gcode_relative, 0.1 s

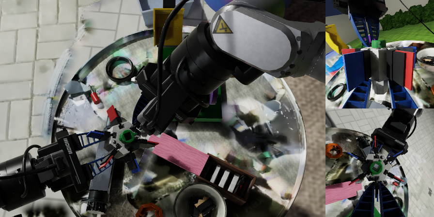R 380 84 168, -21 55 -81, 52 76 38, 8. L 349 134 115, 44 -89 -9, -88 -40 -26, 30. Camera 126 34 797, 41 1 -91, 3 -100 0

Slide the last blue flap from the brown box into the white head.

T1 G91 G1 X0.2 Y0.7 Z-1.9 A0.0 B0.0 C0.0 S0.0
T2 G91 G1 X0.0 Y0.0 Z0.0 A0.0 B0.0 C0.0 S0.0
